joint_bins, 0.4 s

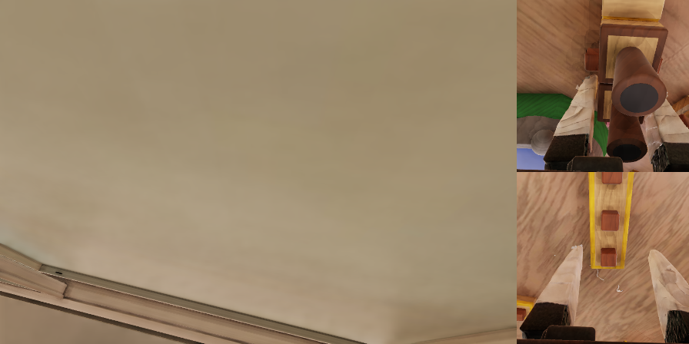R joints 20 130 -18 -73 -21 155, 77 -263 72, -15 -10 -98, -61 79 1, 50. L joints -48 142 -96 -17 40 27, 206 -42 31, 9 -6 -99, -79 -61 -3, 31. Camera 521 97 952, -45 -9 -89, -19 98 0

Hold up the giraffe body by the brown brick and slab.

128 128 128 128 128 128 125 125 124 135 125 132 131 127
